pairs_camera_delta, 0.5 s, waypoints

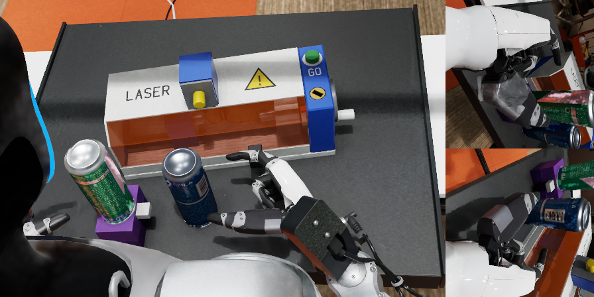R 2 50 778, -93 -4 36, 24 -82 52, 82, tips 12 54 185, 0 154 183, -11 83 117, -28 85 117, -46 87 119. L -213 51 738, 92 -36 16, 39 72 -58, 82, tips 7 -51 187, -3 -152 182, -16 -83 118, -33 -83 117, -51 -87 118. Camera 740, -16 -56 -81

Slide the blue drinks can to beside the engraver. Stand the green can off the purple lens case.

R: position x=+0 y=+0 z=+0 rotation rx=+0.1 ry=+0.0 rz=+0.0 grip=-3 thumb thumb_x=+0 thumb_y=+0 thumb_z=+0 index index_x=+0 index_y=+0 index_z=+0 | L: position x=+7 y=+1 z=-2 rotation rx=+0.1 ry=-1.5 rz=+0.4 grip=-2 thumb thumb_x=+0 thumb_y=+0 thumb_z=+0 index index_x=+0 index_y=+0 index_z=+0
